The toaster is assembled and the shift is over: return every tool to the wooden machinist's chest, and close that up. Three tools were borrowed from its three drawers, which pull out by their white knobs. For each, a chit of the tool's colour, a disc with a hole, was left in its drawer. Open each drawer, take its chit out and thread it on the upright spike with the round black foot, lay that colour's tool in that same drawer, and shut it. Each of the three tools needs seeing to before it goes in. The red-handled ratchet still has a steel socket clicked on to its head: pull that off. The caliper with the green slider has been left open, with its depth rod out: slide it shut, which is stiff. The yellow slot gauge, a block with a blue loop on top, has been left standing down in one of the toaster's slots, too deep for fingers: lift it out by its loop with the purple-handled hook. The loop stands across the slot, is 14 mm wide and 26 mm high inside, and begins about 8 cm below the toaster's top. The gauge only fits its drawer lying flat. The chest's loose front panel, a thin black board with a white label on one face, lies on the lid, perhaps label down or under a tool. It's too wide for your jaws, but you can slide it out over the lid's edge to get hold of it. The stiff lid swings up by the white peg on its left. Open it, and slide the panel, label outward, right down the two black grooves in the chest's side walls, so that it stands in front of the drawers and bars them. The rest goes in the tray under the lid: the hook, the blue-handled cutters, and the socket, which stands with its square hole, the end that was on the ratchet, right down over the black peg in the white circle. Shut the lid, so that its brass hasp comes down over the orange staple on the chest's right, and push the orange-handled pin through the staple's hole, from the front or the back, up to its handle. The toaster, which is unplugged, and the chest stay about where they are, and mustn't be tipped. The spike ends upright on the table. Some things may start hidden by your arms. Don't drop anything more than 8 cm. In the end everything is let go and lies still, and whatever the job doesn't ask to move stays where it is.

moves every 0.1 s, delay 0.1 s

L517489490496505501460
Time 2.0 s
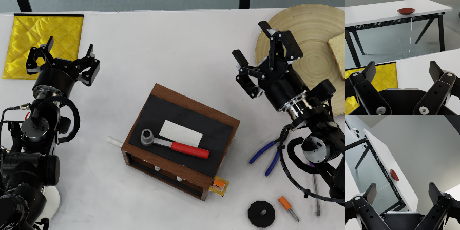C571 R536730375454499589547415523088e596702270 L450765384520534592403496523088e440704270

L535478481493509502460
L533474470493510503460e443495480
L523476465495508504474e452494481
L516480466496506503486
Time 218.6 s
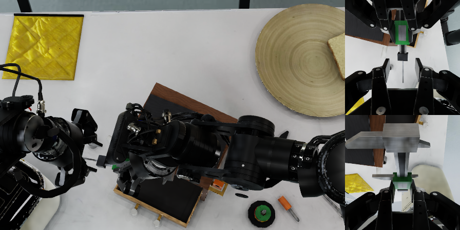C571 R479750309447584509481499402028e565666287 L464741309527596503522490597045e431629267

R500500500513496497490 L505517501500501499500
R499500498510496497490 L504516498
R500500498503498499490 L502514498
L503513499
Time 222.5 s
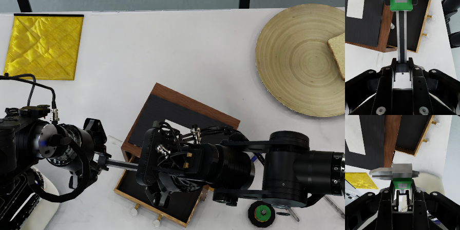C571 R493746306449584518485512402028e577661284 L467753310529596503524490597022e435636273

R504498499
hold
hold
hold
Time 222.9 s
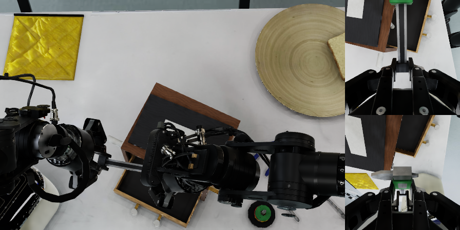C571 R494746306449584518485512402028e579660284 L467753310529596503524490597022e435636273

R500500500501500499516
R500500500501500499516
R500500500500500500513
L502499499
L502499499
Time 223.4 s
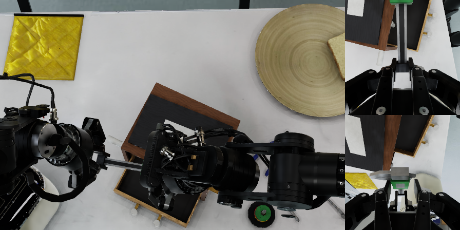C571 R494746305449584518486512402042e579660284 L467753310528596503523490597022e435636273

L502500499
hold
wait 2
R505490498
R510481495
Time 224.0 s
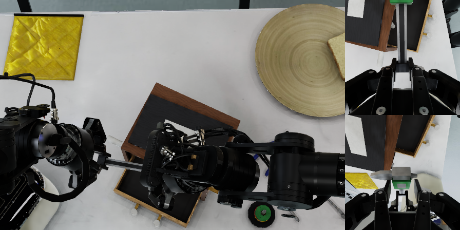C571 R494745305449584518485512402042e579660283 L467753310529596503524490597022e435636273

R512475494
R513475495
R508484498
R502494500
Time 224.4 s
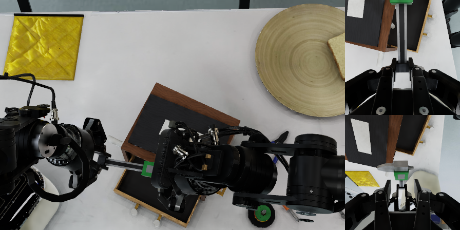C571 R499737303449584518485512402042e584655280 L467753310529596503524490597022e435636273

hold
hold
R514498505501504499500 L502511496504503502490
R527496512503508498500 L504522493508506503490
R532496515503509498500 L504526487507507504490
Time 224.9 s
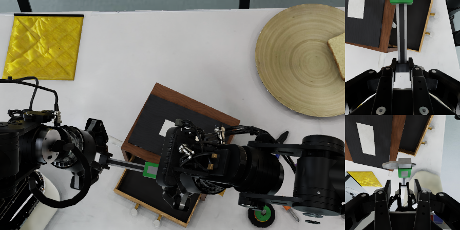C571 R503736305450584521481513403042e587654278 L468755310527596507527485595022e436637274

R532497514503509498500 L503526487508507504490
R534498514504510498500e516491485 L504527488509507504490
R533499513503510498500e514491485 L504526487508507504490
R532497513504510498500 L506525492508506503490
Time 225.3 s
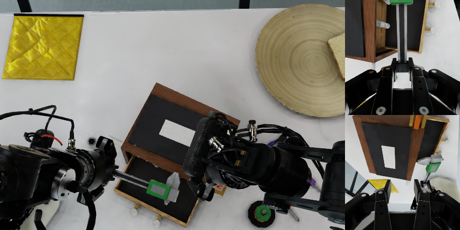C571 R516735311456584531469518407042e594652273 L470765308523596518537474589022e440643278

R533498513504510498500 L508526497510504503490
R532499512503509498500 L509525498510503503490
R533499512503510498500 L514525501509503502490
R535499512504511498500 L517525509511502501490e504540507
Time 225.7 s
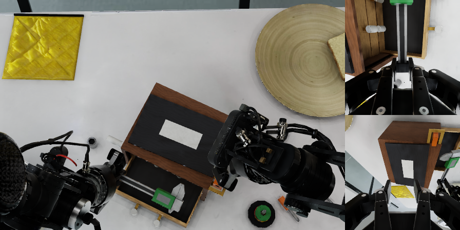C571 R529734317464583542457524413042e600651267 L473774309520592532542462582022e445653282

R533499511503510498500 L518523512511501500490e499542504
R533500510503510499500 L506517503504499501490
R535500510504511499500 L500508498
R534500509503510498500e509497487 Le489505499
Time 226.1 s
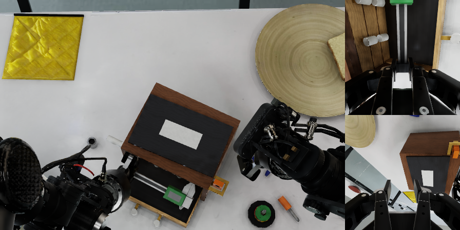C571 R543733322473581551445531422042e606651262 L478781313520589542544454577022e446665284

R533500509503510498500e507497488 Le486505499
R533496511505510498500 L494501501
R531498509504509499500
R519499505502506500500 L502498501
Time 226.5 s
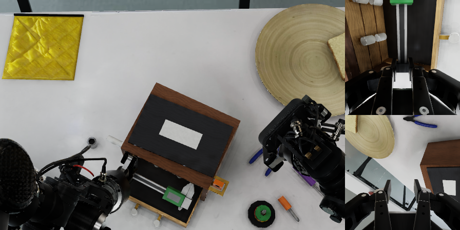C571 R556733326482579559436536433042e609651257 L478781313519589542543454578022e443666283

R516500503501505499500 L501498501
R516500503502505499500 Le490504499
R517500503502505499500 Le491505499
R513501502501504500500 L497502499
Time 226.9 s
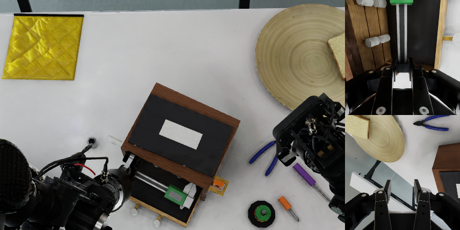C571 R563732328488577563431539439042e611652255 L478781313520588542544453577022e442667283

R510500502501503500500
R509500502
R508501502501502499500
R508501501500503499500
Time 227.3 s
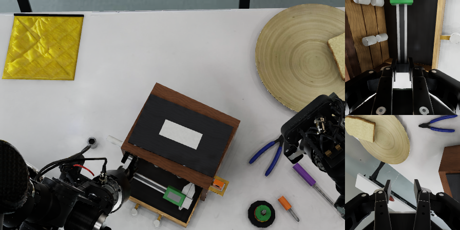C571 R568731330491576565429541443042e612652253 L478781313519589542544454577022e441667283

R507501500500502500500
R507500501501502500500
R505501501e498495499
R502502500e497495501
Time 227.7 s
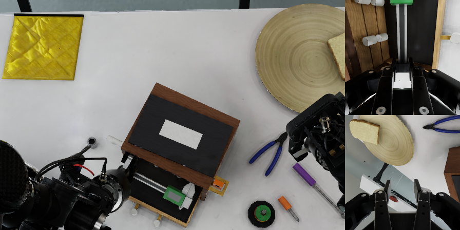C571 R571732330493575565427541445042e612652253 L478781313519589542544454577022e441667283

hold
hold
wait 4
L501506499
L501511499
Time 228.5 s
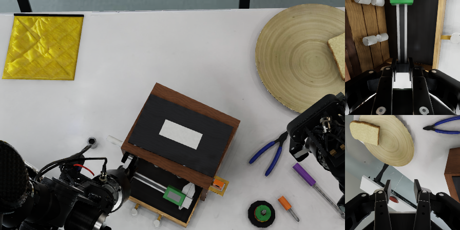C571 R570732330493575566427541445042e612651253 L478781313519589542544454577022e441668283

L501512498
L501510498
L501508498
L501507498
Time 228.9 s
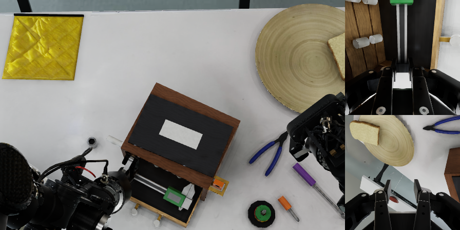C571 R570732330493575565427541445042e612651253 L478786313519589542543454577022e442672283

L501507499
L501507499e495510498
L501507499e494509498
L497505498
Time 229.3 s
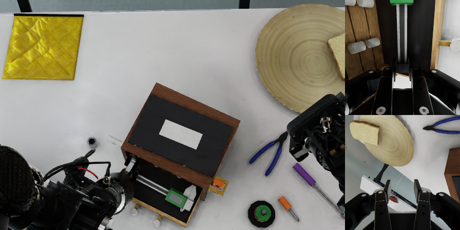C571 R570732330493575565427541445042e612651253 L479788313520588542544453577022e441674283

L498502499
hold
hold
L500500499500500500514
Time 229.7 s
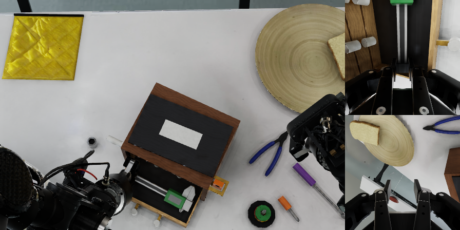C571 R570732330493575565427541445042e612651253 L478789313519589542544454577022e441675282

L500500499500500500511
L500500499500500500508
hold
hold
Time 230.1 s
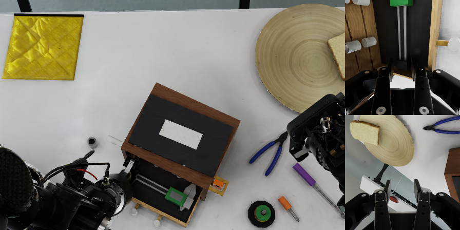C571 R570732330493575565427541445042e612651253 L478788313519589542544454577032e441675282

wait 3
L499490499
L499481498
L499472500
L498470500
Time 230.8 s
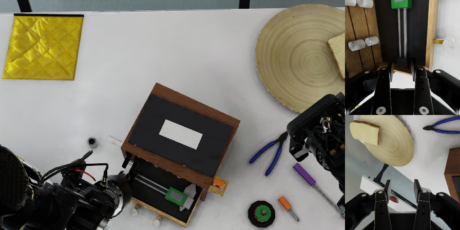C571 R570732330493575565427541445042e612651253 L478783311519589541544455578032e439671282

L499481502
L501492503
L501497502
L501498502
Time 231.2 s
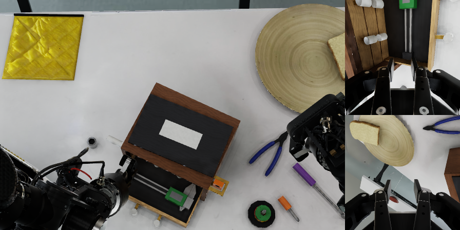C571 R570732330493575565427541445042e612651253 L477778311519589542544454577032e437666282

L501499502
L501499501
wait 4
L501499493498495495468
L502499486495489490468
L499502482493486489481
